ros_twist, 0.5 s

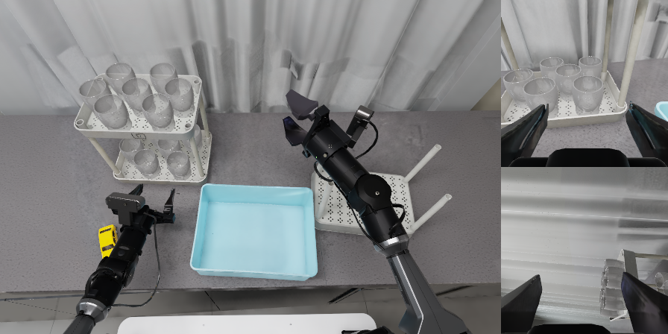R 419 -97 392, 83 56 7, 9 -2 -100, 81. L 364 237 143, 95 -18 -26, -18 -98 1, 82. Camera 1 -8 852, 52 -1 -85, -2 -100 0

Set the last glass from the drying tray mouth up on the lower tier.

finished: true
